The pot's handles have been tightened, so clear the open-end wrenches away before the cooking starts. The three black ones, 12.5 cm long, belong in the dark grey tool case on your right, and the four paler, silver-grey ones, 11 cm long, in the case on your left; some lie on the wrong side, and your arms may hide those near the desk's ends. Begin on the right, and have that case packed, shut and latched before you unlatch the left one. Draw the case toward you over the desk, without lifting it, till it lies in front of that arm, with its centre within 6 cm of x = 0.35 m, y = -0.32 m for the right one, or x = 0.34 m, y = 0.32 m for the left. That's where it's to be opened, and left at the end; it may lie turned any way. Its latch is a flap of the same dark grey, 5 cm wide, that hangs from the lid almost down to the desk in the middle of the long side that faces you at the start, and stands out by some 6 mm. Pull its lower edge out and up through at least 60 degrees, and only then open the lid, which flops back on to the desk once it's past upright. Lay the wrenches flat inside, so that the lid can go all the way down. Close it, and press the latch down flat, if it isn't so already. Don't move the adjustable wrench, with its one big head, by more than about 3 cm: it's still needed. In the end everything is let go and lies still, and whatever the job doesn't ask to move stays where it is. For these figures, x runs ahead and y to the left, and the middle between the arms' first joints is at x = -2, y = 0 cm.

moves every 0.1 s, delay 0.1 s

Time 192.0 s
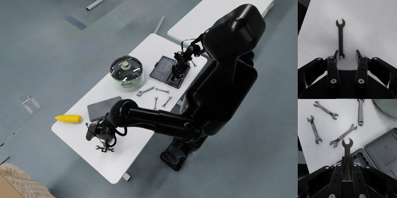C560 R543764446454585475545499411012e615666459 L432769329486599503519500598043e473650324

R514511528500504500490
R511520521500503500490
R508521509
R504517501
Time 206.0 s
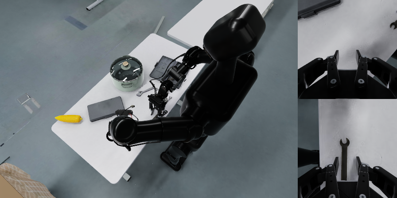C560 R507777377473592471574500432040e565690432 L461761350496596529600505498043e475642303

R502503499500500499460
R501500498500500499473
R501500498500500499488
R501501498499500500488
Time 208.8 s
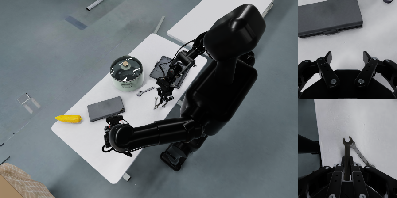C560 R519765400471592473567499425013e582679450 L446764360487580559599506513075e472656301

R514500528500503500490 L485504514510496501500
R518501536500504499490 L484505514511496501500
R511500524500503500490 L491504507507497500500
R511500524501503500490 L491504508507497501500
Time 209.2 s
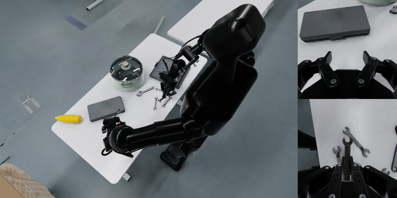C560 R525765410470592474564499423013e590676455 L440765365484572567598505519075e471663302

R515500528500503500490 L486504513510496501500
R517500535500505500490 L484506514511496501500
R511500524500504500490 L490504508507498500500
R512501523501503500490 L492504507506498500500e504519496
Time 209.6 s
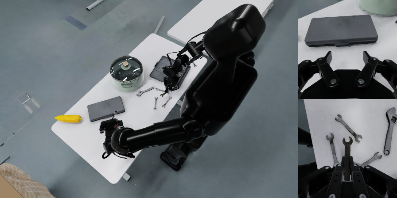C560 R530765420469592475560499420013e598673457 L434766369479563575597503524075e472671303

R515500528500503500490 L488503510508496501500e505523496
R518500535500504499490 L488505510509496501500
R511500525501504500490 L493503507506498500500
R511500524501504500490 L498502503
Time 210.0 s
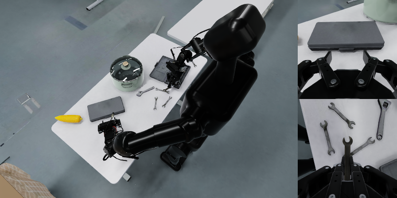C560 R536765430468592476557499418013e604670459 L430767372476555580596501528075e473679303

R514500528500503500490e513490502 L499500502
R518501536501504499490 L500499502
R509498525501503500490 L500499502e502503494
R509499524501503501490 L500499502e502503493
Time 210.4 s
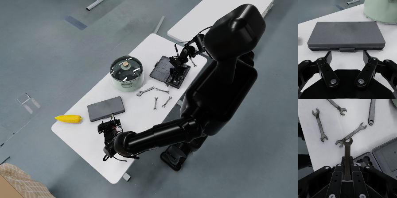C560 R541765441468592478553498415013e610667459 L430768372476554581596501528075e474680303

R514499529500503500490
R519500536500505499490
R511500524501504500490
R512501523501503500490
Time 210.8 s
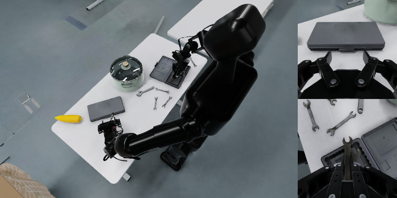C560 R546764451466592479550499413013e614666459 L430767372476554581596500529075e474681302

R515500528500503500490
R518501536501505499490
R512501523501503500490e500494500 Le503503493
R512501522500503500490e498494500 Le503503493
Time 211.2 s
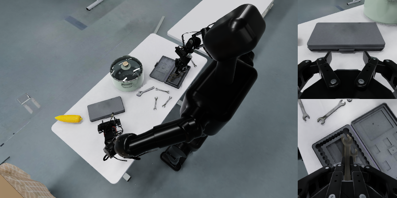C560 R552765461466592481546499411013e617665459 L430767373476554581596500528075e474681301

R511498530500503501490
R514499536501504500490
R514511528501504499490
R511520520501503500490
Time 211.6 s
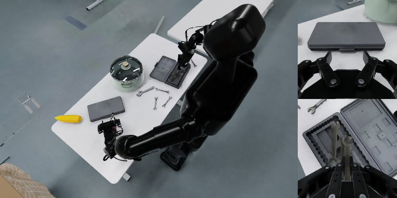C560 R558765473464592483542499409012e616665459 L429767372475554581596500529075e475682300

R507520507
R504516501e488507500
R500509499499500499514e490502500
R497501501500499500513 Le502502496
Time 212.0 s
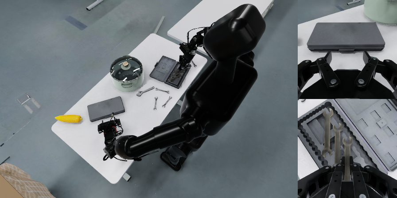C560 R561772476465592483540498408013e614669459 L430767373476554581596500529075e475682300

R497498501500500501510 Le502502496
hold
hold
hold
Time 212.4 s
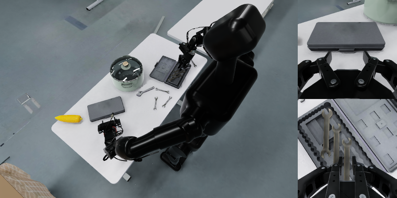C560 R560772476464592483540499408024e613669459 L430767372476554581596500529075e475682299

hold
R499488500
R499475500
R493472504501503501540
R488476506501506501540
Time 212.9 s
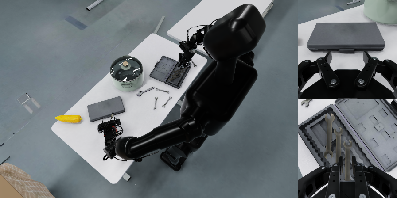C560 R560766476464592483539498408030e615665459 L430767373476554581596500529075e475683299

R480486507501511503533
R474494509501515504514e493496500
R474500507500517504500e490500500
R471502507500517504500
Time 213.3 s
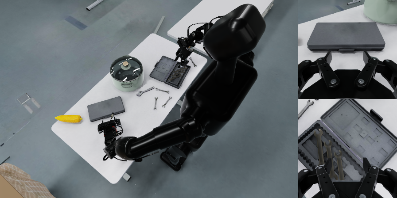C560 R551762479458590491521500402069e615663459 L430767372476554581596500529075e475683299

R471503506500516504500
R472505505500516503500 Le502503495
R472505505500517503500 Le503503495
R472505505500517503500
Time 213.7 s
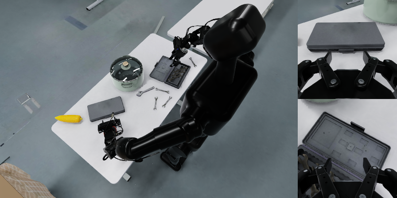C560 R539762484452588504494502400070e611665459 L430767373476554581596500528075e476683298

R473505505499516503500
R473505505499516503500
R484504502500509502500
R486504500500507501500
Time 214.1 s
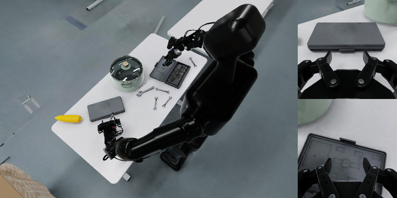C560 R528763487450585515471500404070e605670459 L429767373476554581596500529075e476683298

R485503504500510502500
R483503502500509502500
R490504501500506501500
R491503501500505501500
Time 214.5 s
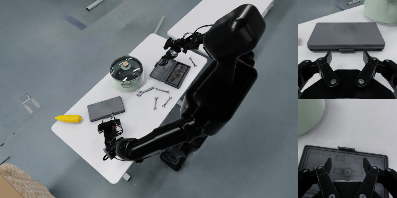C560 R523764488450584522459500409070e602673458 L430767372476554581596500529075e476683297

R492502502500505501500
R491501501500505501500
R492501501500504501500
R493502501500504501500 Le502503496
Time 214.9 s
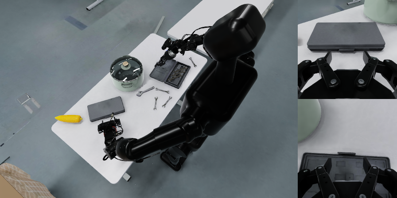C560 R519764489451583525453499412070e599674457 L430767372476554581596500529075e476683297

R493502502500504501500 Le503503495
R494501500500503501500
R497501500
hold
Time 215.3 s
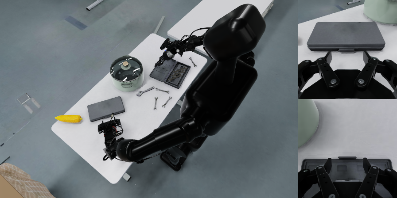C560 R517765490451583528449498414070e597676457 L430768372476554581596500529075e477684296

hold
hold
hold
hold
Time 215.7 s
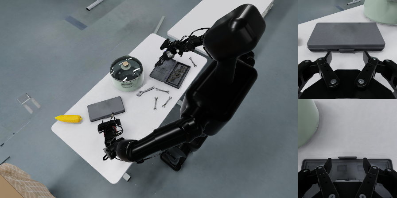C560 R517765490451583528448498414070e597676457 L430767373476554581596500529075e477684296

R497506501
R495512502
R495513501
R497509500
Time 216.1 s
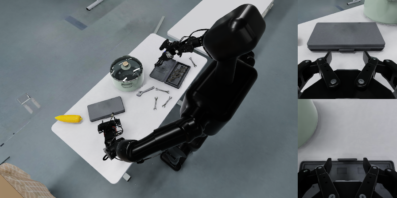C560 R515767491451582528448498415070e595678456 L430767372476554581596500529075e477684296

R497507500
R498507501
R498508501
R498508501
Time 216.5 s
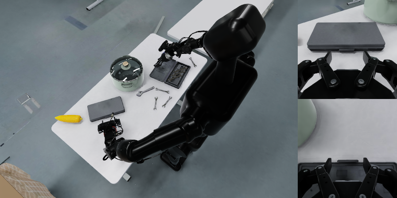C560 R514770491451582528448498414070e593681454 L430767372476554581596500529075e477684296

R497508500
R497507500
R499505500500500499460
R501503500500500499460
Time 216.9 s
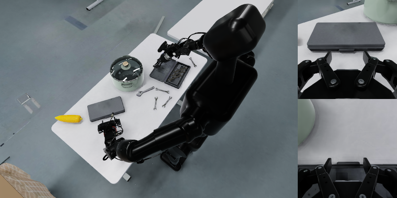C560 R513772492451582528448498415063e590683453 L430767372476554581596500529075e477684296

R501501500500500499460
R501501500500500500460
R501501499500500500460
R501501499500500499460
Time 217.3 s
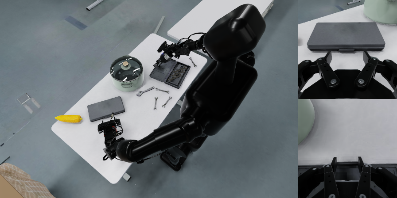C560 R513773492451582528448498415048e590683453 L430767372476554581596500529075e477684296

hold
hold
hold
hold
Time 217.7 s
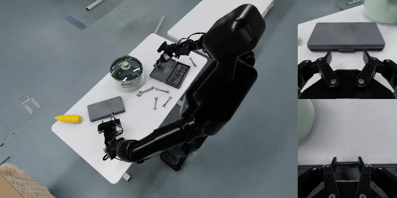C560 R513773492451583528448498415048e590683453 L430767372476554581596500529075e477684296

R502487499500499500509
R503474498
R506458500500501500500
R510450499
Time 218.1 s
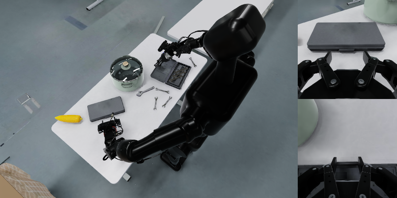C560 R515768489453584527449499414049e594678455 L430767372476554581596500529075e477684296

R516450495
R522453492500500501500
R529460488
R532464487
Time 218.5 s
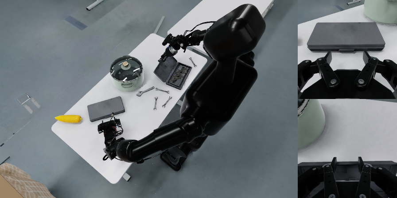C560 R523751485454585526449499414049e606666459 L430767372476554581596500529075e477684296

R532474487
R531482488500501500500
R527487489
R528493488
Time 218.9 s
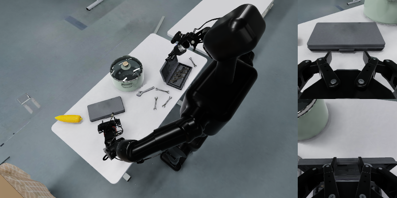C560 R535742478454585526449499414049e620658458 L430767372476554581596500529075e477684296

R531498486
R529501487
R530507485498501499500
R533512484
